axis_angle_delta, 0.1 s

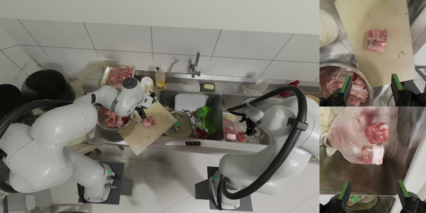R 332 -530 333, -3 21 -98, -100 -7 2, 86. L 350 146 487, 6 -2 -100, -86 -51 -4, 76. Camera -113 -3 1473, 46 3 -89, 4 -100 -1

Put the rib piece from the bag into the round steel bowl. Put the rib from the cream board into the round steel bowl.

right position: 0.6 -0.3 -5.1; rotation: 0.32 0.34 -0.89 5.3; gripper: 8.6
left position: 0.8 -3.4 -4.1; rotation: 0.12 0.34 -0.93 6.3; gripper: 7.6
